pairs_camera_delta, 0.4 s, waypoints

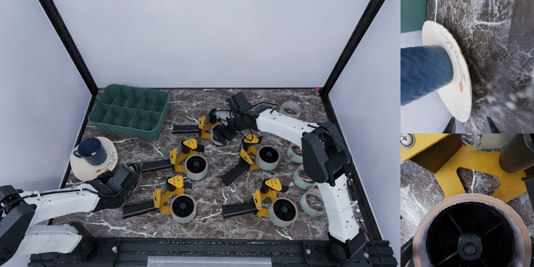R 89 -5 982, -42 23 88, 65 -60 47, 87. L -352 169 883, -49 -17 85, 37 84 39, 30. Camera 860, -2 -57 -82

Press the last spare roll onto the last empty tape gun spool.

R: position x=-1 y=+11 z=+13 rotation rx=+0.6 ry=+1.0 rz=-0.7 grip=-19 | L: rotation rx=-0.1 ry=+0.0 rz=+0.0 grip=-1
